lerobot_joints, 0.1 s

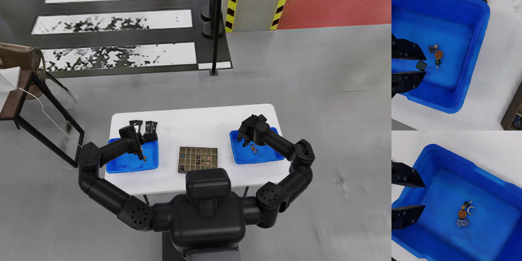R joints -68 -54 82 -89 -165 -4 -75, 487 -291 116, 1 0 -100, -85 -53 -1, 33. L joints -99 56 -120 -101 38 53 -41, 442 343 105, 1 1 -100, -95 -32 -1, 21. Camera -160 44 1437, 50 -3 -87, -7 -100 0
{"right_j1.pos": -67.9, "right_j2.pos": -54.1, "right_j3.pos": 82.4, "right_j4.pos": -88.9, "right_j5.pos": -165.4, "right_j6.pos": -3.9, "right_j7.pos": -74.8, "right_grip.pos": 32, "left_j1.pos": -98.5, "left_j2.pos": 56.0, "left_j3.pos": -119.8, "left_j4.pos": -100.7, "left_j5.pos": 38.4, "left_j6.pos": 52.9, "left_j7.pos": -41.3, "left_grip.pos": 20}

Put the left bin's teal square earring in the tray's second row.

{"right_j1.pos": -62.1, "right_j2.pos": -54.2, "right_j3.pos": 75.1, "right_j4.pos": -82.7, "right_j5.pos": -166.3, "right_j6.pos": -13.5, "right_j7.pos": -75.1, "right_grip.pos": 33, "left_j1.pos": -97.5, "left_j2.pos": 56.8, "left_j3.pos": -117.3, "left_j4.pos": -101.9, "left_j5.pos": 36.7, "left_j6.pos": 54.4, "left_j7.pos": -43.0, "left_grip.pos": 11}
